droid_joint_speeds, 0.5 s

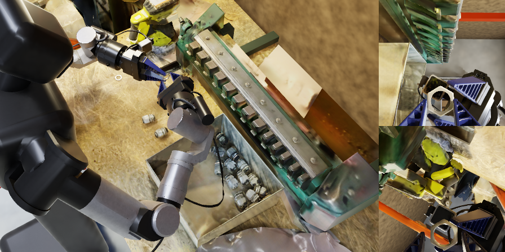R joints -38 -38 28 -101 -89 49 11, 421 48 209, 27 86 -43, -86 2 -50, 36. L joints -6 21 2 -102 104 54 79, 417 66 205, 55 -83 -2, 3 0 100, 27. Camera 41 -701 1281, 27 45 -85, 85 -53 0

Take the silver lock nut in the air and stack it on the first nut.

[-0.02, -0.13, -0.04, -0.03, -0.05, 0.13, -0.15, 0.64, 0.13, 0.16, 0.12, -0.06, -0.01, 0.07, 0.00, 0.88]
